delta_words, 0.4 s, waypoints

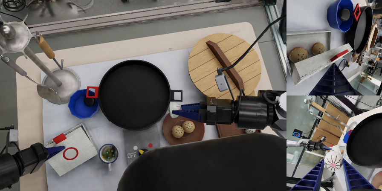R 96 715 158, -97 19 15, 24 84 48, 44. L -262 836 58, 61 67 43, 54 -74 40, 0. Camera 967, 0 96 27, 100 0 0

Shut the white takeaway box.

R right 0 tipaway 0 close 44 L left 20 down 31 away 29 tipleft 1
